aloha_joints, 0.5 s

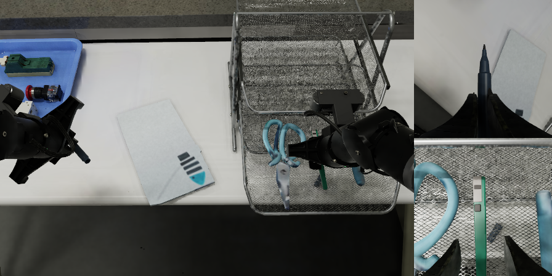R joints 18 92 -58 -14 32 26, 371 -208 122, 46 0 -89, 2 -100 1, 33. L joints -6 86 -56 -5 35 -56, 361 246 169, 50 -8 -86, 67 -60 44, 11. Camera 2 -11 703, 57 2 -82, 2 -100 -2
[-0.104, 1.505, -0.973, -0.083, 0.611, -0.971, 0.11, 0.309, 1.603, -1.015, -0.237, 0.562, 0.454, 0.33]

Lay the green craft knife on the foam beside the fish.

[-0.104, 1.505, -0.973, -0.083, 0.611, -0.971, 0.00, 0.306, 1.638, -0.990, -0.249, 0.503, 0.477, 0.34]
